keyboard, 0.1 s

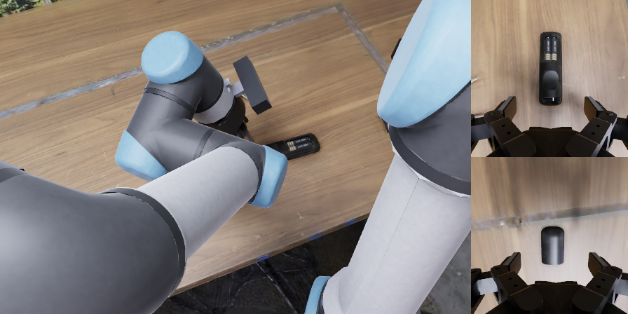R 321 808 620, 0 100 0, 30 0 -95, 85. L 26 810 528, 40 91 12, 31 -1 -95, 85. Camera 879, 0 85 52, 100 0 0

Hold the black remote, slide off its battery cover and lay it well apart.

R> r9 L> a4 r8 s1
